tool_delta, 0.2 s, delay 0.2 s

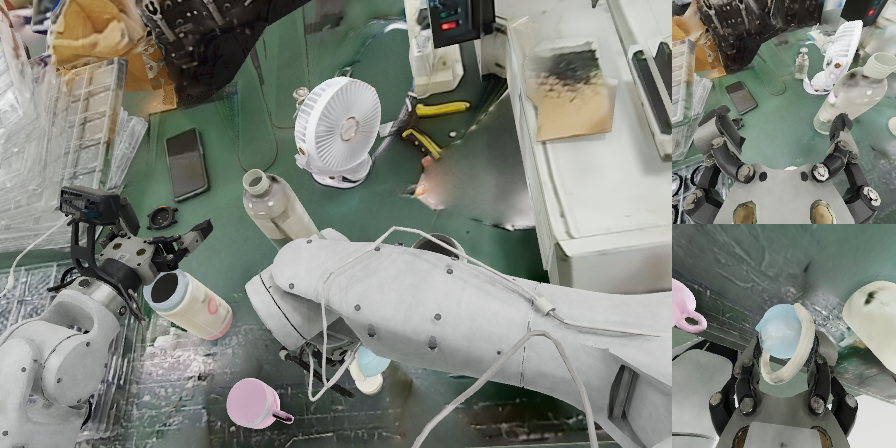R -144 681 186, -3 100 4, 82 0 57, 64. L -392 568 363, 29 30 91, 95 2 -32, 120. Camera 759, -23 85 47, 97 26 0

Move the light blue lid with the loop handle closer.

R542472502500501490459
